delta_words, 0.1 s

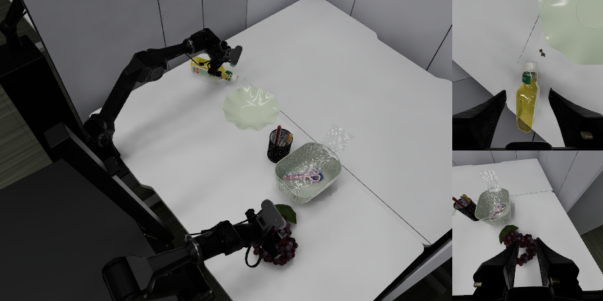R 143 1040 441, 66 65 38, 48 2 -87, 31. L -15 1153 1199, 22 92 33, -35 39 -85, 80. Camera 1259, 0 83 56, 100 0 0

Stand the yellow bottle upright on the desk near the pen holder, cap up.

R right 0 open 1 L left 16 away 20 tipleft 4 open 5
